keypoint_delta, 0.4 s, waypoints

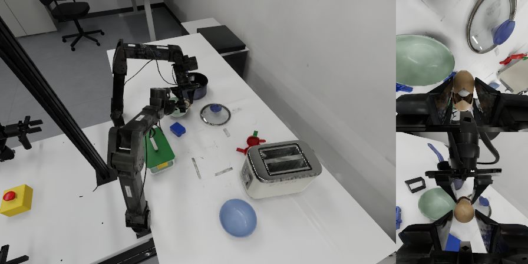R -84 664 709, 47 50 72, 87 -37 -31, 48. L -56 686 756, 20 86 -48, 88 -37 -30, 48. Camera 798, 0 78 63, 100 0 0

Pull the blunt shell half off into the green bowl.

R495493491540486485464518511 L501500500461517514536485488
